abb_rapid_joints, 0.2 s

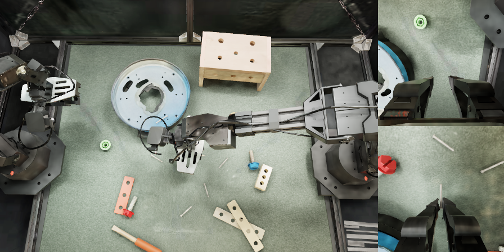R joints -2 27 -1 -3 67 10, 19 -19 51, 1 -5 -100, -99 16 -2, 3. L joints 51 -34 55 -7 62 145, 144 325 118, 1 -19 -98, -1 98 -19, 22. Camera -181 -7 887, 32 0 -95, 2 -100 0
T_ROB_R: MoveAbsJ [-2.1,27.4,-1.4,-2.6,67.4,10.4], vmax, fine, tool0;
T_ROB_R: g_MoveTo 2.8;
T_ROB_L: MoveAbsJ [50.9,-34.2,54.7,-7.3,62.0,145.1], vmax, fine, tool0;
T_ROB_L: g_MoveTo 22.1;

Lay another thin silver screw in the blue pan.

T_ROB_R: MoveAbsJ [-2.2,23.9,-4.9,-2.3,72.5,10.6], vmax, fine, tool0;
T_ROB_R: g_MoveTo 0.0;
T_ROB_L: g_MoveTo 23.2;
